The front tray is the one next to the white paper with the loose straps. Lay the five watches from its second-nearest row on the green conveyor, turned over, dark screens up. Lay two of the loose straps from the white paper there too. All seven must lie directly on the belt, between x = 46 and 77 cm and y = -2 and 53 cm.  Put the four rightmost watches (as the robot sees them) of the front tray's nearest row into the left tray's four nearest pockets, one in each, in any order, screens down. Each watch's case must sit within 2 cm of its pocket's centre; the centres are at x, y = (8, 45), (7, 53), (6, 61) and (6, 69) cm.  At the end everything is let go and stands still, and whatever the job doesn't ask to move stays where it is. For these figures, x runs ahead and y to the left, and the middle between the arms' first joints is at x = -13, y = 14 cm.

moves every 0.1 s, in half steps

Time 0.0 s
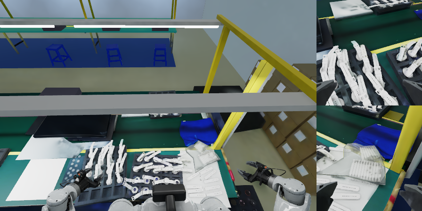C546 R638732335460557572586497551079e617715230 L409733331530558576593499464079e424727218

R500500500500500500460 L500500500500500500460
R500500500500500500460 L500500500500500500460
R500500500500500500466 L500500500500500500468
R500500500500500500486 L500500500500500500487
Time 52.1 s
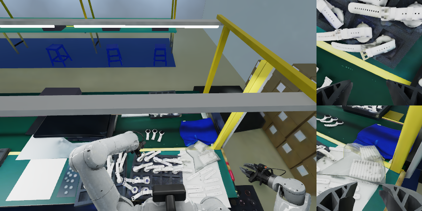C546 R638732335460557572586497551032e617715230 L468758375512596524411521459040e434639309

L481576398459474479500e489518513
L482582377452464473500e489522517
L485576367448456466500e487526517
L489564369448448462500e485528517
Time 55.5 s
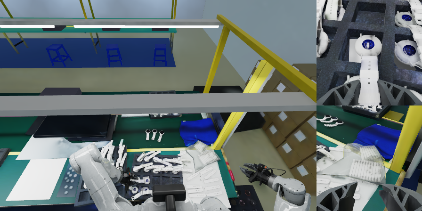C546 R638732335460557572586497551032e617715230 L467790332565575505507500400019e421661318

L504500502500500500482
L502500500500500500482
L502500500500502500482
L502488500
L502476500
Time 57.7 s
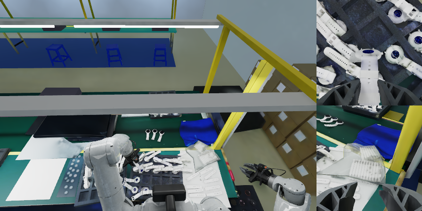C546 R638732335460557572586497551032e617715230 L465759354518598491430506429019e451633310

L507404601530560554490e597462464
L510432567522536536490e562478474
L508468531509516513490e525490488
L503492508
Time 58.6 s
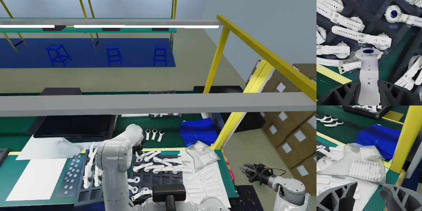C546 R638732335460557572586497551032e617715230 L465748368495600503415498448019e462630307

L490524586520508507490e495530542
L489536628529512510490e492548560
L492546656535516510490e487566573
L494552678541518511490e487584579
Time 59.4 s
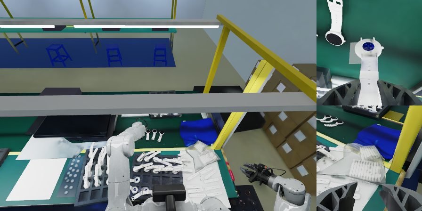C546 R638732335460557572586497551032e617715230 L462763429488580559404506472019e458659331

L503546631547526511490e487628539
L503542602544524509490e488620525
L503538574538522509490e489608515
L499532548529518510490e490590505
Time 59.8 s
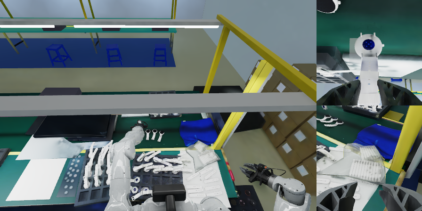C546 R638732335460557572586497551032e617715230 L463770453497554584400502495019e456684337

L500522530524514508490e492568501
L499514516514508503490e496540500
L498508506e498518500
hold
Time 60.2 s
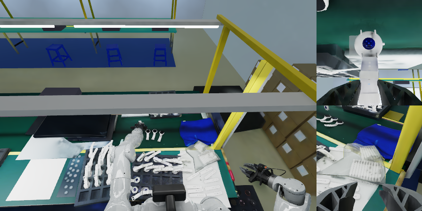C546 R638732335460557572586497551032e617715230 L463773456500547588400500500019e455692337

hold
hold
hold
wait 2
L500512498
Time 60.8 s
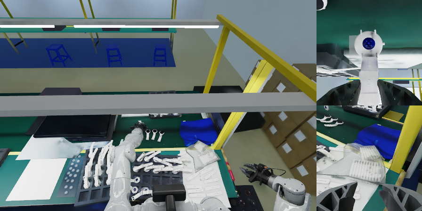C546 R638732335460557572586497551032e617715230 L463773456500547588400500500019e455692337

L500524498
L501528488
L503522482
L504516474
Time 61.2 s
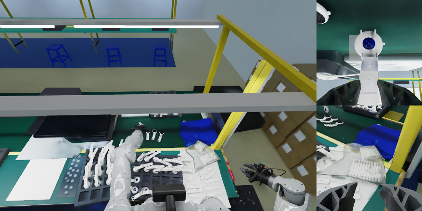C546 R638732335460557572586497551032e617715230 L463777455500546589400500500019e455694337

L500510472
L498508472
L498510470
L498510468
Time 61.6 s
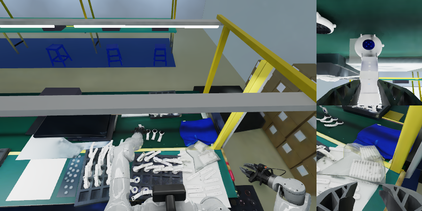C546 R638732335460557572586497551032e617715230 L463778449500546589400500500019e454690337

L498512468
L498512468
L498510468
L498510472494500502490
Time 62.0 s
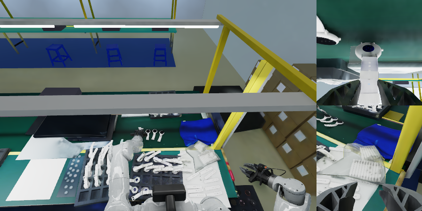C546 R638732335460557572586497551032e617715230 L463780443500547588400500500019e453687337

L498512474492500501490
L497506486
L495510486494500500490
L495512484492500499490
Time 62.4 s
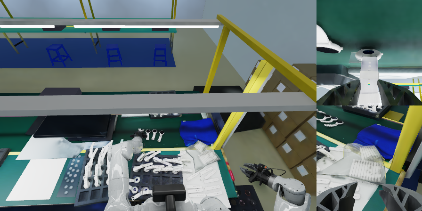C546 R638732335460557572586497551032e617715230 L463782440501550586400500501019e452686337

L497510486494500502490
L499514484
L499518482
L499520480
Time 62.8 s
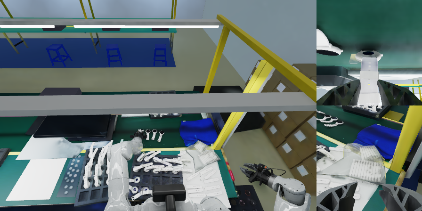C546 R638732335460557572586497551032e617715230 L463782438500551586400500500019e452685336

L499520482
L499516486494500500522
L499514490494500500522
L498508494498500500519
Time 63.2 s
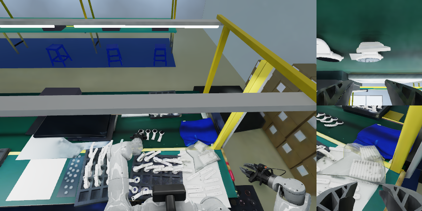C546 R638732335460557572586497551032e617715230 L463784436501552585400500501038e451685336

L500504496
L500504496
L500504498
hold
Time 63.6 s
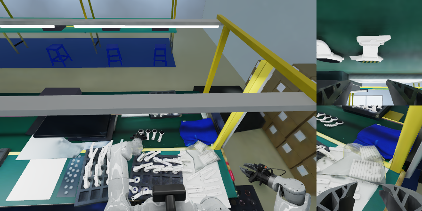C546 R638732335460557572586497551032e617715230 L463785436501553585400500501040e451685336

L498488496
L498476494
L498478498
L498478498
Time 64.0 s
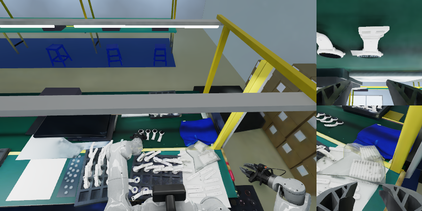C546 R638732335460557572586497551032e617715230 L463782435501553585400500501040e451682336

L498474494
L498478498
L498488502
hold
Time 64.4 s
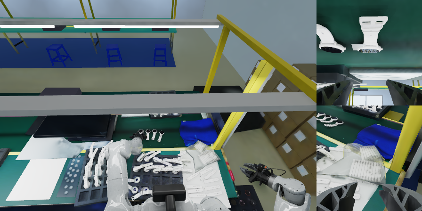C546 R638732335460557572586497551032e617715230 L463779435501553585400500501040e450678336

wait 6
L496496496498496500500e500494500
L487488489496488496500e496480496
L475474480493478489500e491460491
L468462466489470483500e487442485
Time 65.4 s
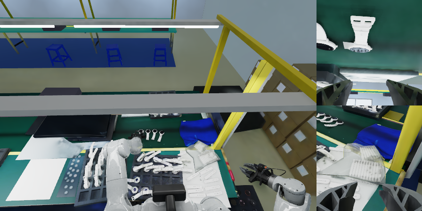C546 R638732335460557572586497551032e617715230 L458776431493557582401504488040e449673334

L467452448487462479500e484426477
L471450424482458477500e480414467
L481450400478458474500e477408458
L492450383476458474500e475408448
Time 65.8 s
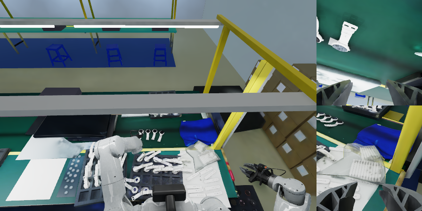C546 R638732335460557572586497551032e617715230 L451769417481568571409515461040e446659329

L507456364472460474500e476410440
L522460351470464474500e478416434
L530464346470468476500e479424430
L534468348469472478500e481434431
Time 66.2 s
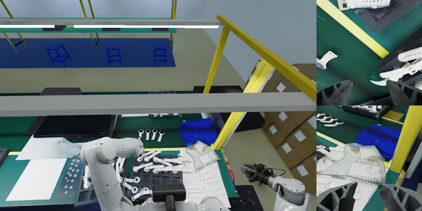C546 R638732335460557572586497551032e617715230 L454761382478587544430517430040e441641315

L538470358473478482500e482446435
L532474380479486487500e486458443
L526482408483490489500e489470455
L516488445490494493500e494482474
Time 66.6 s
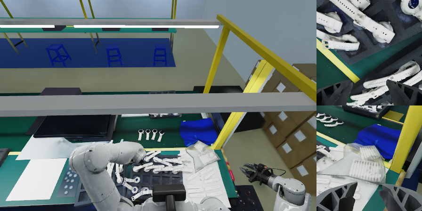C546 R638732335460557572586497551032e617715230 L459757360482594528440512421040e438634305

L509494481e499492488
L504498496
hold
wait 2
L495510492496490494500e488504499
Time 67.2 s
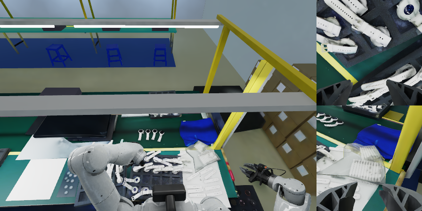C546 R638732335460557572586497551032e617715230 L460757358482595527440512421040e438633304

L476536464489468479500e458518495
L457566431480438463500e422536491
L450586402473420454500e403552483
L459590393471416456500e403560477
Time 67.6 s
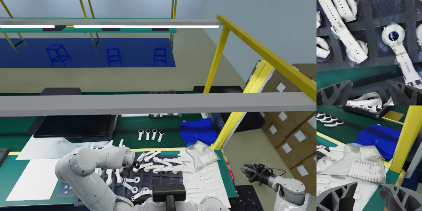C546 R638732335460557572586497551032e617715230 L453770344501599510485510402040e423640301

L472578402474424464500e419558477
L487552431482450477500e449540483
L494524468493480491500e478518493
L497508492
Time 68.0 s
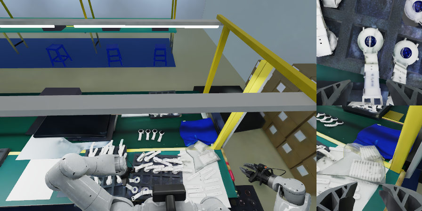C546 R638732335460557572586497551032e617715230 L451778334513599503515501401040e414647298

L498502496
L498502496
L498502496
hold
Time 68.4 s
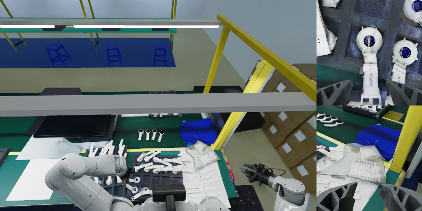C546 R638732335460557572586497551032e617715230 L451778333513599502515500401040e413647299

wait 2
L504510500500498500494
L506518500500498500494
L508522499498498498500
L508524503500496500500
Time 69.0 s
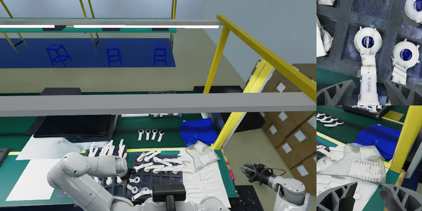C546 R638732335460557572586497551032e617715230 L452782333513599502517500401035e413650301

L508524503
L506524500500496500500
L504524502
L504524502
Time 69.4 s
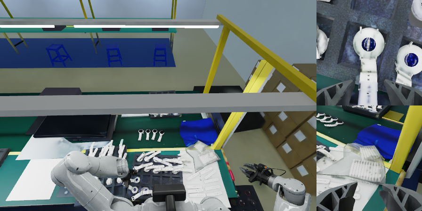C546 R638732335460557572586497551032e617715230 L453786333513599503519500402035e413653304

L504520502
L504516502
L502512504
L502508504
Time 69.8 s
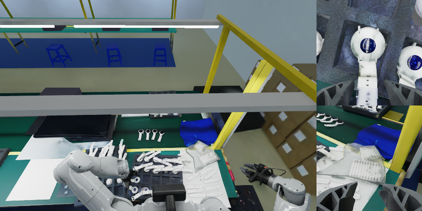C546 R638732335460557572586497551032e617715230 L453790333513599503519500402035e413656306

L502504504500500498466
L502500504500500498466
L498500504500500500479
L498500502500500500482
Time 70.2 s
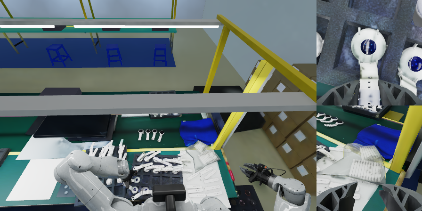C546 R638732335460557572586497551032e617715230 L453790333514599503519500402019e413656307

L498500502500500500482
L500500502500500500482
L500488502
L500478502
L500470500
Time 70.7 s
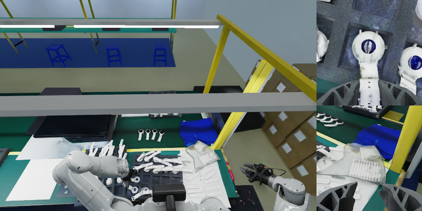C546 R638732335460557572586497551032e617715230 L453788334514599503519500402019e413655305

L500470498
L502470498
L502470498
L500470498
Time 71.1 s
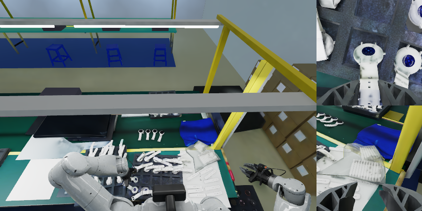C546 R638732335460557572586497551032e617715230 L453781334514599503519500402019e413650301

L500470498
L500470498
L502470498
L500482498
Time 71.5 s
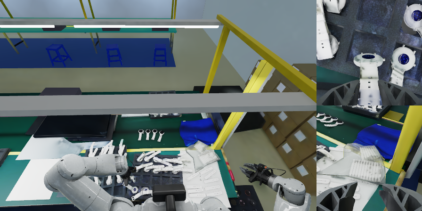C546 R638732335460557572586497551032e617715230 L453776334514599503519500402019e413647297

L500492498
L500498496
hold
L502500496
hold
